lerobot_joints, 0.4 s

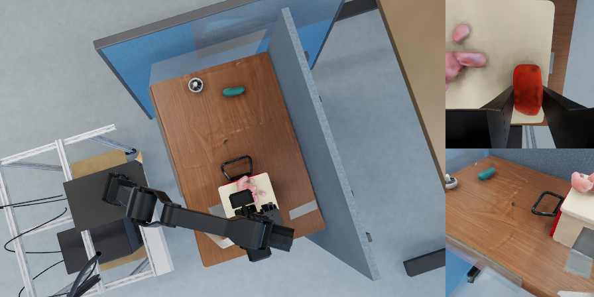R joints -33 116 103 -74 -1 -32, 338 -217 122, 6 -1 -100, -2 -100 1, 25. Camera 300 -86 1290, 3 8 -100, 95 -33 0
{"j1.pos": -33.1, "j2.pos": 115.9, "j3.pos": 102.9, "j4.pos": -73.5, "j5.pos": -1.3, "j6.pos": -32.2, "grip.pos": 29}

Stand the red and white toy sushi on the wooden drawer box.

{"j1.pos": -33.1, "j2.pos": 116.0, "j3.pos": 103.1, "j4.pos": -73.4, "j5.pos": -1.3, "j6.pos": -32.2, "grip.pos": 51}
